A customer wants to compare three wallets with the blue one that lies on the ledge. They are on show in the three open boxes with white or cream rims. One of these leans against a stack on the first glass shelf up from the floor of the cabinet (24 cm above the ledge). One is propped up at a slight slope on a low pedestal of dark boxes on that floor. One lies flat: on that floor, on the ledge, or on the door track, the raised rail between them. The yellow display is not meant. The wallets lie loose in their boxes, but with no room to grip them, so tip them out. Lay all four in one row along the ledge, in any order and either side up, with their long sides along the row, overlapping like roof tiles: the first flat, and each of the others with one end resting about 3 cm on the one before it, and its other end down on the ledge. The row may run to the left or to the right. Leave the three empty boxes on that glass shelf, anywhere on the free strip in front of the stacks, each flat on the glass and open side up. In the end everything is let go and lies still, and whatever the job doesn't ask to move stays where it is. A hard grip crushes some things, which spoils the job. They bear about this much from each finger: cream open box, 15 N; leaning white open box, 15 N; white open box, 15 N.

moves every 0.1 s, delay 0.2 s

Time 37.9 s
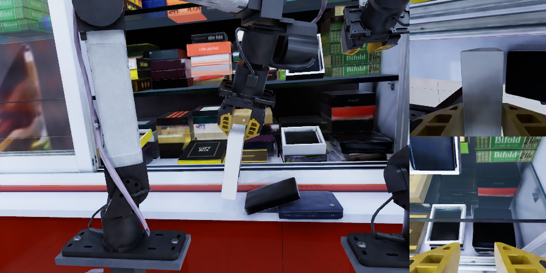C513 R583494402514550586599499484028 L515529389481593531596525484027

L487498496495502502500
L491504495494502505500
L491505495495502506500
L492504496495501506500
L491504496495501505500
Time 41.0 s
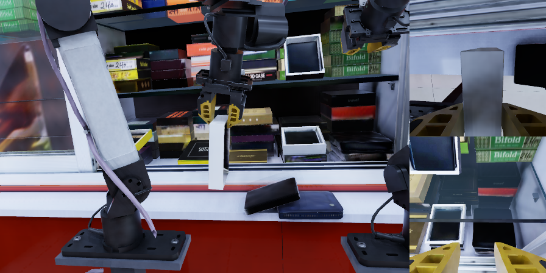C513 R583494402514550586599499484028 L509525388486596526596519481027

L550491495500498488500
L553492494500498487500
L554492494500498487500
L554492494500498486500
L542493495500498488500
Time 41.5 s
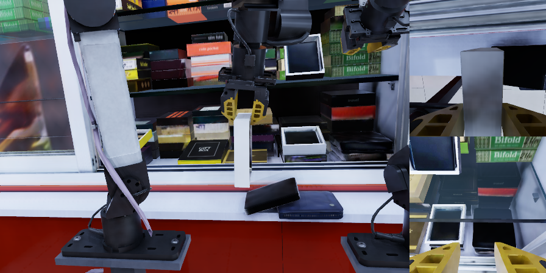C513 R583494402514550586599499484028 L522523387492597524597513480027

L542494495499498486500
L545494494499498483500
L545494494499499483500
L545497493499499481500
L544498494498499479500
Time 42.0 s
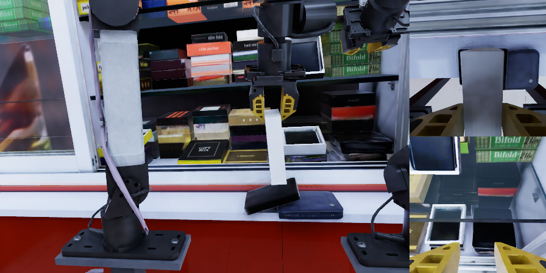C513 R583494402514550586599499484028 L535523386502597523598503481027

L535503495499499481500
L525510495499499484500
L512512496499500488500
L506507496500500489500
L508497498501500489500
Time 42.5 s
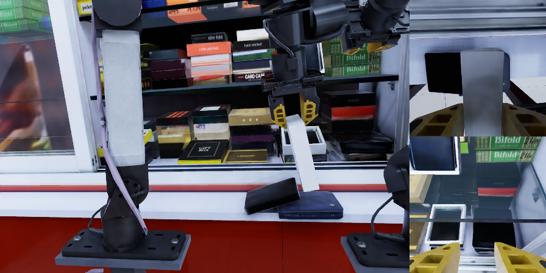C513 R583494402514550586599499484028 L544528385514597520598490481027

L505495499501500490500
L503495501501500491500
L501495500501500492500
L501494501501500493500
L501493502501500493500
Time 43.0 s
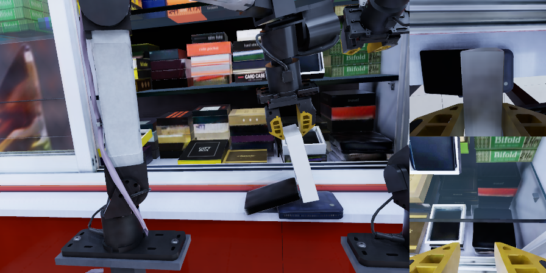C513 R583494402514550586599499484028 L542531384517597519597487481027

L499494502501500494500
L497495502501500494500
L497495502501500494500
L499494502502500495500
L502493502502500495500
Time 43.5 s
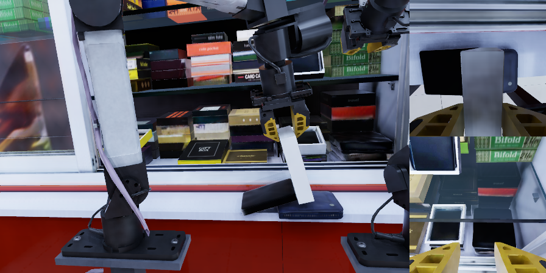C513 R583494402514550586599499484028 L539532384518597519597485482027

L504493501502501495500
L504493501502501495500
L504493501502500495500
L504493501502500495500
L504493501502500495500
L504493501502500495500
L504493501502500495500
L504493501502500495500
L504493501501500495500
L504495501501500496500
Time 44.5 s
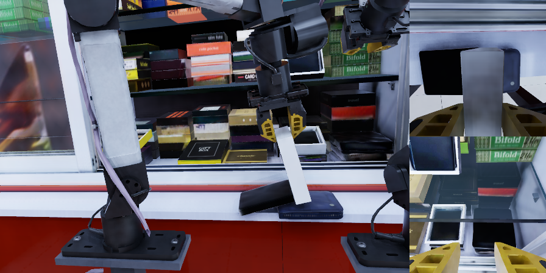C513 R583494402514550586599499484028 L539532384519596519597484482027

L503498501
L503500501
L502500501
L502500501
L502500501
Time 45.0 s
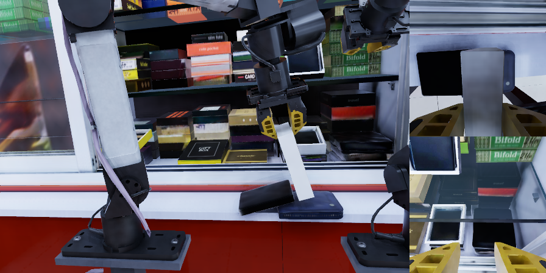C513 R583494402514550586599499484028 L539531384522595520597481482027

L502500501
L502500501
hold
hold
hold
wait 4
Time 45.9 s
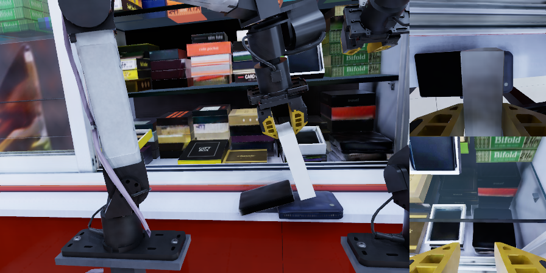C513 R583494402514550586599499484028 L540530385523595520596481482027

L496497499500500502500
L493494498499501503500
L489483498499501503500
L486472499
L487459503502498498500
L486452505504496494500
L485453506506493489500
L485454507509490486500
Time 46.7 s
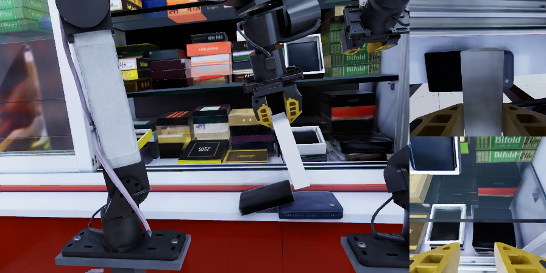C513 R583494402514550586599499484028 L537522385524595521596479482027

L485457507510487483500
L486458508511485482500
R500502504503502500500 L488461509511484480500
R501503509506503500500 L490463509511484479500
R498517514507504501500 L492467510511485480500
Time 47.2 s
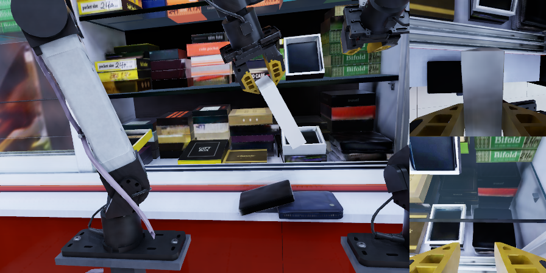C513 R583494402514550586599499484028 L531506387539586533592462489027

R497532516506506501500 L493467511510485480500
R497529514505505501500 L497474510508488484500
R498528513506506502500 L498476511508488484500
R498526513507506502500 L498476511507488484500
R496532512507505502500 L497476510507489484500
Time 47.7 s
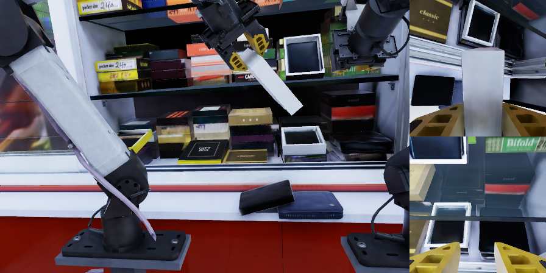C513 R579504407514547587599500484028 L525495389551570550582442497027

R494536512506505502500 L496474511508488482500
R494535512507505503500 L496474512508488482500
R494532512507505503500 L497476513508488483500
R495533512506505503500 L498477515507487482500
R495534513504504502500 L498479516507486482500
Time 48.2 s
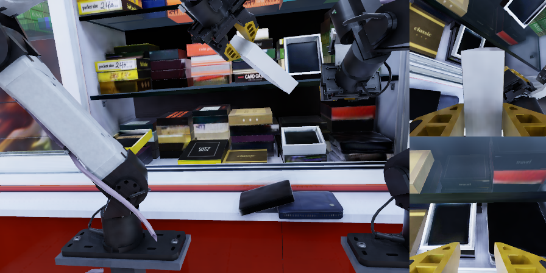C513 R575520411513544589599503484028 L522488393555556562571429500027

R496534512504504502500 L498481516507487483500
R499535511500504500500 L496481519507484482500
R502536509497504499500 L495483523508482480500
R504525506498504499500 L497485519506485483500
R505514503500503500500 L495486522507483482500
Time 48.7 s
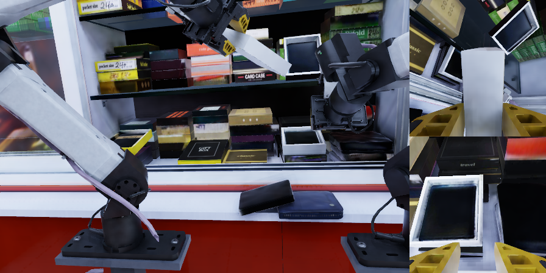C513 R572535415514547587599502483028 L520485397554543572559420503027

R506504500502503501500 L493485525508482481500
R506500500503503501500 L490490529508479479500
R505503498501503500500 L488490530509478478500
R506505497 L487490529509478477500
R506505496 L486490528509477476500
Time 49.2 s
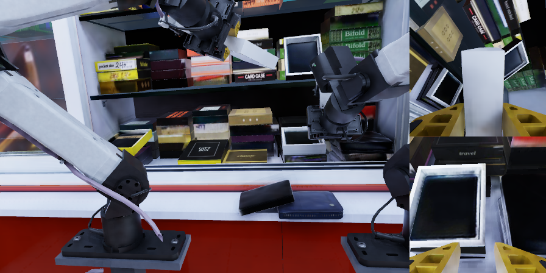C513 R571539417515548586598501483028 L517486405543529585546411507027

R507506496500503500500 L484490527510477476500
R506506497500503500500 L482491526510477475500
R507506496500503500500 L480494525510478476500
R506506496 L479495524510478476500
R506507496499503499500 L480499523510480477500
